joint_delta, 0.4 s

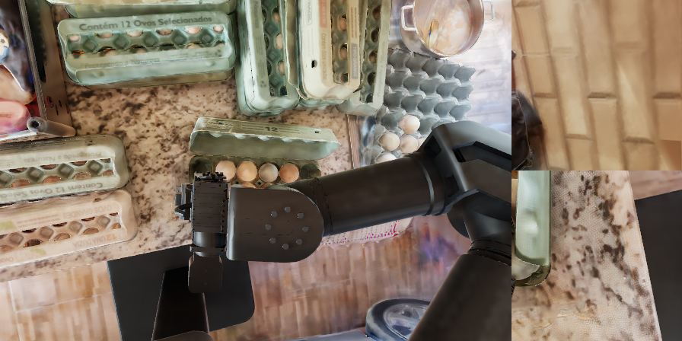R joints 99 -128 -69 -142 27 16 77, 232 -111 52, -1 0 -100, 20 98 0, 37. L joints -3 11 29 -147 -4 70 -52, 488 322 287, 92 -30 -25, -31 -95 -1, 95. Camera 307 -89 694, -7 -22 -97, -14 -96 23

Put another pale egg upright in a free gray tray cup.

R487499484493477500511493
